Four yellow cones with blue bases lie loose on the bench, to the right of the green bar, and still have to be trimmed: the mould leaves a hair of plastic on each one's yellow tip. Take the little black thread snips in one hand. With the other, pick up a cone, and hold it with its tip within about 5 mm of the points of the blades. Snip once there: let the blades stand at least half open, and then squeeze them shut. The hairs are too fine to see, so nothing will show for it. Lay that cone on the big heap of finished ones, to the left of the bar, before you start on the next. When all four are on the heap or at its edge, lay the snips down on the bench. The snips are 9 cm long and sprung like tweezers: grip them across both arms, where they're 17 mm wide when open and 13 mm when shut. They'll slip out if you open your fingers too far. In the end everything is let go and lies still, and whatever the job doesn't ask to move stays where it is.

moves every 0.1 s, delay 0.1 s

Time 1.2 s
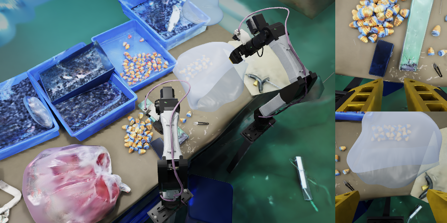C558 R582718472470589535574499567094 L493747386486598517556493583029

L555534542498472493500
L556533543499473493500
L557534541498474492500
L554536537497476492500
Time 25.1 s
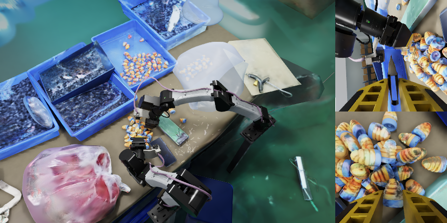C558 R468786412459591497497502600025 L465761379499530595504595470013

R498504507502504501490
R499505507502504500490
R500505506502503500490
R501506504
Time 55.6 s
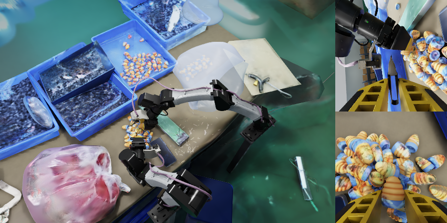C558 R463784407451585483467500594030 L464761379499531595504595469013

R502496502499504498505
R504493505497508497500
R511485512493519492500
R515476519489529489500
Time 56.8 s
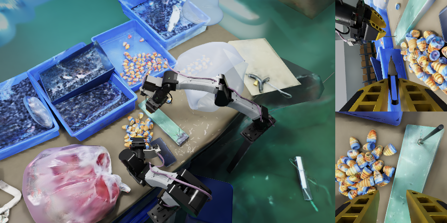C558 R477772427467594497558522578037 L464761379499531595504595469013

R539505540494557487500
R537502540497557490500
R534506537499555492500
R533506534500552493500
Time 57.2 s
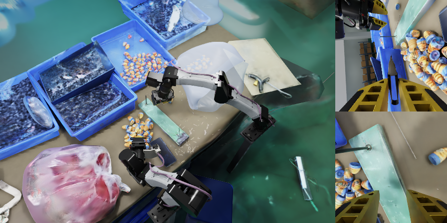C558 R487777439481598505593516534037 L464761379499531595504595469013

R527499529503547497500
R522494527505542499500
R518492523506536501500
R513488521506531502500
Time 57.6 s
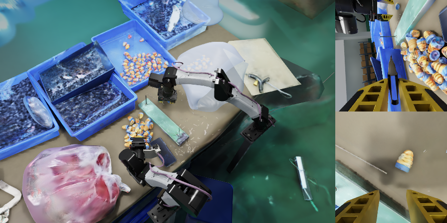C558 R495785446494599511599507490037 L464761379499531595504595469013

R510486518506525503500
R508484516506521503500
R508485513505516502500
R508484511505512502500
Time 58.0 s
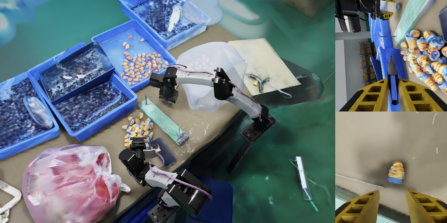C558 R497788450497599514594507466037 L464761379499531595504595469013

R506483509505509501500
R506483508504506501500
R504480507504504501500
R504480506503502501500
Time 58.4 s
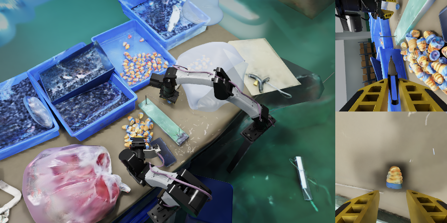C558 R498789451499599516591508459037 L464761379499531595504595469013

R504480506503501501500
R504480506503501501500
R504480505503501501500
R503482504
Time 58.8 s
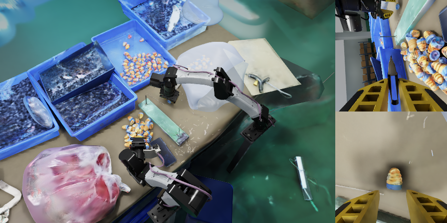C558 R499788452499599517590508458037 L464761379499531595504595469013

R501487502
R501494500
R501502499
R501505499
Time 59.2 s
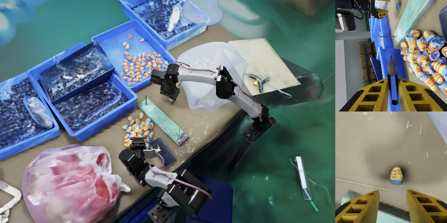C558 R499783453497598519590511457037 L464761379499531595504595469013

R501505499
R501505499
R501505499
R501505499
R501504499
R500504499
R500504499
R500503499
R500507500 L500499500500500500504
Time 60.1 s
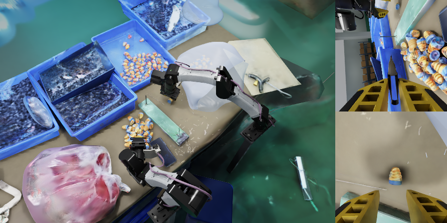C558 R499783453498598519590510457037 L464761379499531595504595469013

R499509500
R499516501500499501500
R498520502500498501500
R496520503
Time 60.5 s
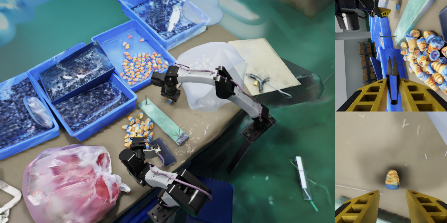C558 R501787453500598519590508457037 L464761379499531595504595469016

R492513504501498504500
R492510504501498504500
R494509503501498503500
R494504503501498503500
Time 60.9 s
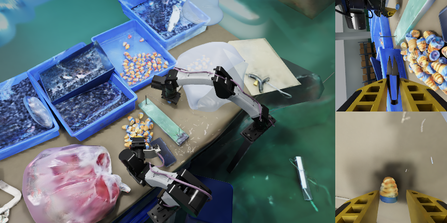C558 R501793453500598519590508457037 L464761379499531595504595469016

R494502503
R495500503
R496499502
R497499502
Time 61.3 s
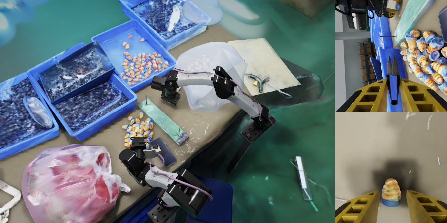C558 R500794453498598519590510458037 L465761379499531595505595469016

R498499502
R499499502
hold
hold
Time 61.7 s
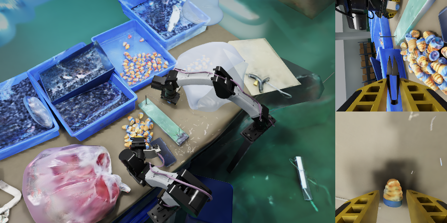C558 R499794454497598519590511459037 L465761379499531595505595469016

hold
hold
hold
R500499499499501500479
